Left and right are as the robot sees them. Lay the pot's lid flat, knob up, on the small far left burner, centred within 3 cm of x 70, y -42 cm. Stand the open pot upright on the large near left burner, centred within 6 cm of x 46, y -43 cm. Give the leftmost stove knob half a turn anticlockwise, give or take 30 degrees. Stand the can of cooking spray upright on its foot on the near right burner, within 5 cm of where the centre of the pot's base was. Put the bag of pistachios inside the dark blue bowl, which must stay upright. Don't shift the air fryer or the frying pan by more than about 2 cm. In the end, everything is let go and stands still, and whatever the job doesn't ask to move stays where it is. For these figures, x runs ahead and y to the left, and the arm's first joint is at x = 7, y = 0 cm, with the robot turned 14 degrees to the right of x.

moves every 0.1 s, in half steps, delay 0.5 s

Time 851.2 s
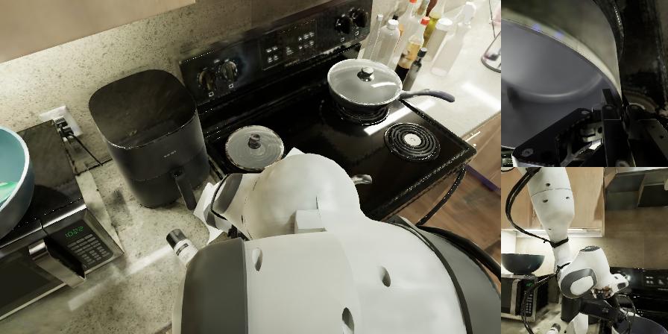C554 R516694377500586551401508486006e514564268

R511504514
R511504514
R511504514
R511504514502496498540
R511504514502496498540
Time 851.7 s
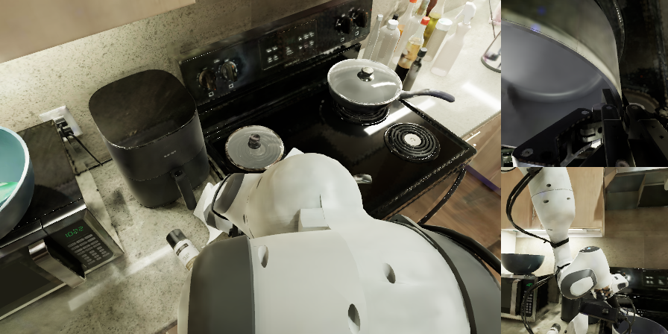C554 R516694377500586551401508486006e515565268

R509504514502496498540
R510498516503496497540
R508490519505496497537
R508488521505496495527
R510486520505496495517
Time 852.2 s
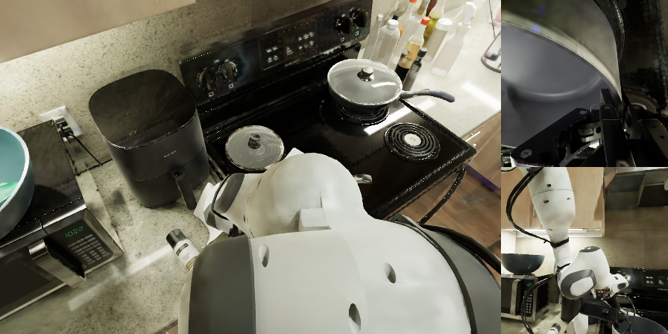C554 R516695377500586551401508486014e515565269

R508486521505496497508
R508486521505498497500
R508486521505498497500
R510486518505498497500
R508486519
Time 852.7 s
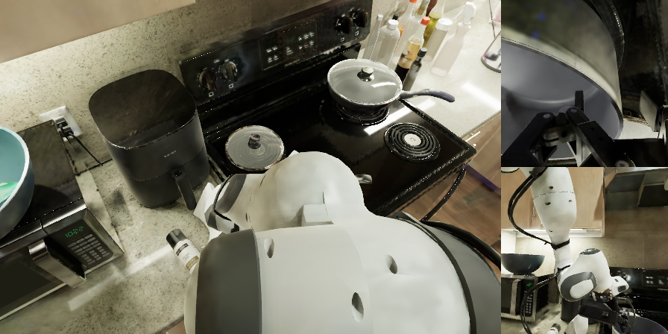C554 R517696376500586550401508486062e516565270

R508488519
R508488519
R508488519
R509462514
R509438512
R507396505
R505362493
R493336477498496498500
R484322463493496497500
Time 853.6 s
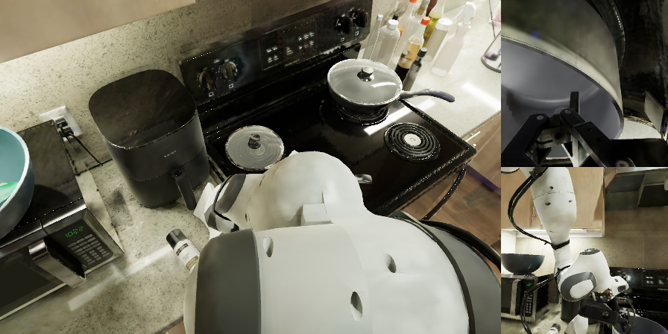C554 R517696377500586551401508486066e515565268

R487366460493498497500
R477398450491498494500
R466430444486496491500
R449458435481494488500
R438472431481492486500
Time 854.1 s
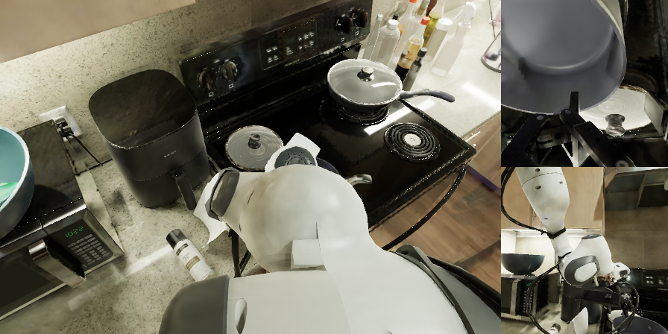C554 R516677379499585552402509483066e511561256

R436482430478492484500
R436488430478492484500
R438492431478492482500
R437492436480492482500
R434490438480492484500
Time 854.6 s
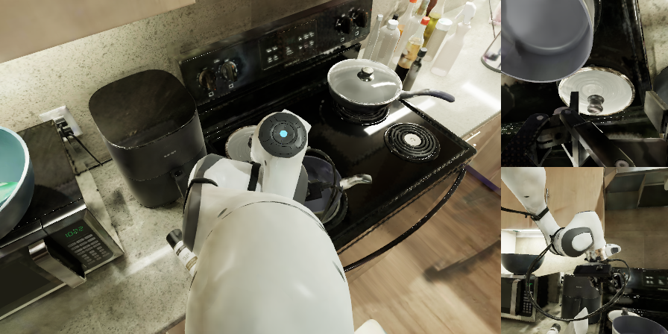C554 R506664371499589545403511478066e503559238

R431486443480492484500e486506464
R429484446480492484500
R428484448480492484500
R426486448480492484500
R426488450480490484500
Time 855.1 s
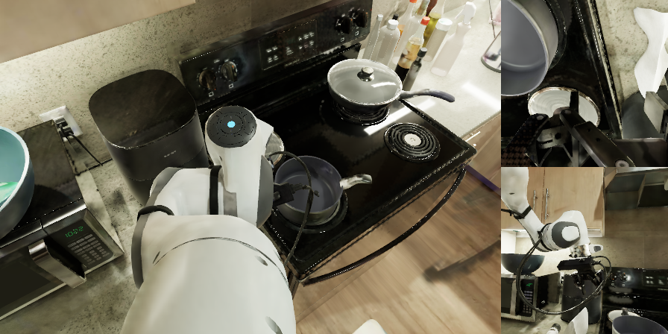C554 R492666360504595532406514469066e498560231

R426494452480490484500
R425500457478490484500
R426514460476488485500
R424526467474488485500
R428542477472488485500
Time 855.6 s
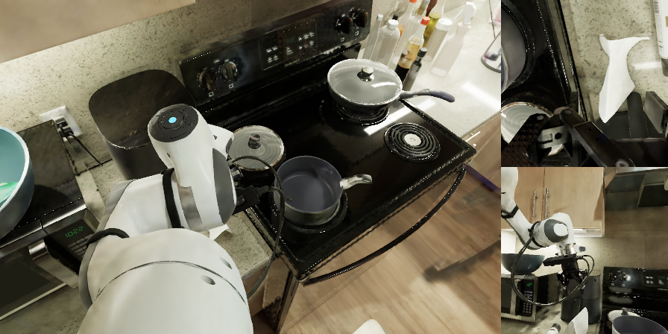C554 R478667350509597521409517461066e497560228

R431552484470488486500
R440562494471488488500
R446568503471490488500
R453570512474492491500
R459564517476494493500
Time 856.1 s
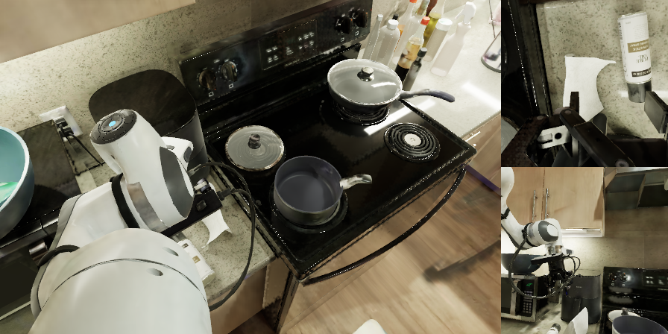C554 R465671340518598509415520451066e496560233

R465554518481496496500
R473532516485498497500
R476522513489498496500
R482514512492498493500
R486512513494498493500
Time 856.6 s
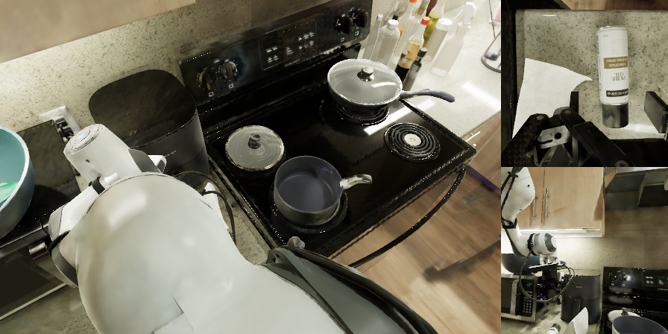C554 R456686336528596495423520440066e501562256

R490510512494500493500
R493508514495500495500
R495508513495500495500
R495508513497500495500
R495508513496500493500
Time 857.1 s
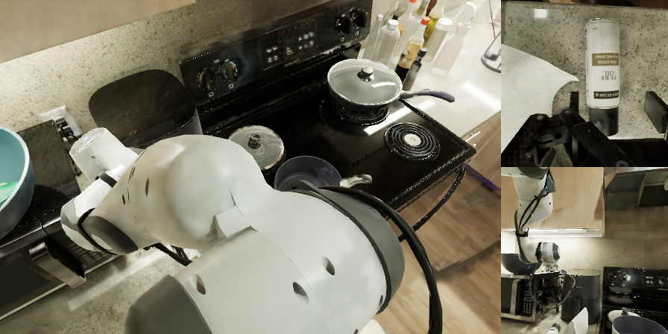C554 R452693337529595489424515437066e505566271

R497502513499500494500
R499496513
R501490514
R503488514
R503486514
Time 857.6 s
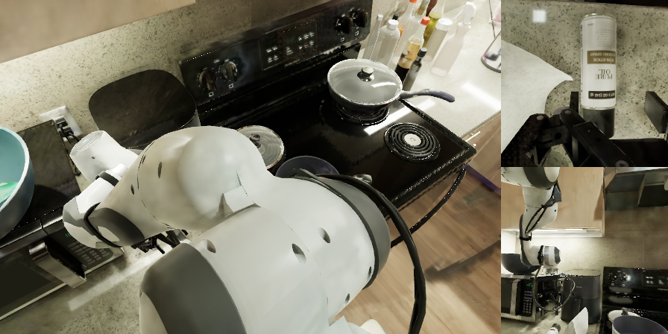C554 R450697337531594486425514435066e505570277

R504488511
R504488511
R504488511
R504488511
R504488511
R504488511
R502490510
R501494506
R501498504
hold
